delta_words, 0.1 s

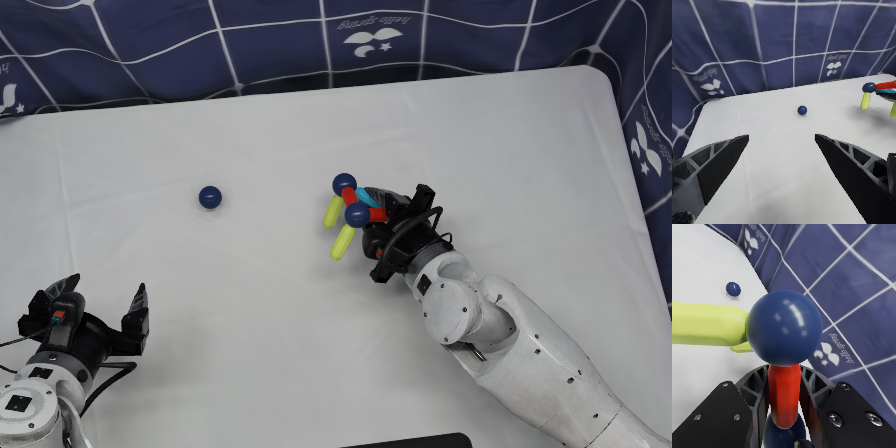R 49 1134 461, -48 44 76, 41 -65 64, 18. L -288 1066 312, 14 57 81, 98 0 -18, 80. Camera 1229, 0 94 35, 100 0 0

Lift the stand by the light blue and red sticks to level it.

R right 2 up 7 away 2 tipaway 8 ccw 3 tipright 4 close 7
